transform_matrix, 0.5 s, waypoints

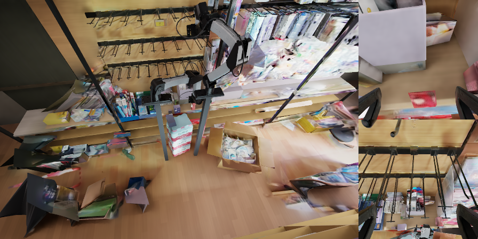R 274 -132 806, 83 -1 -55, 0 -100 2, 98. L 280 -176 177, 81 0 -59, -6 -100 -8, 90. Camera -742 163 1234, 59 -11 -80, -18 -98 0
right matrix: 0.553 0.003 0.833 0.274 0.015 -1.000 -0.006 -0.132 0.833 0.016 -0.553 0.806; gripper: 0.098
left matrix: 0.586 -0.059 0.808 0.280 -0.098 -0.995 -0.001 -0.176 0.805 -0.079 -0.589 0.177; gripper: 0.090

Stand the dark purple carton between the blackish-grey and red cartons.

right matrix: 0.552 0.002 0.834 0.274 0.013 -1.000 -0.006 -0.132 0.834 0.015 -0.552 0.806
left matrix: 0.553 -0.283 0.783 0.264 -0.384 -0.921 -0.061 -0.181 0.739 -0.267 -0.618 0.201; gripper: 0.091
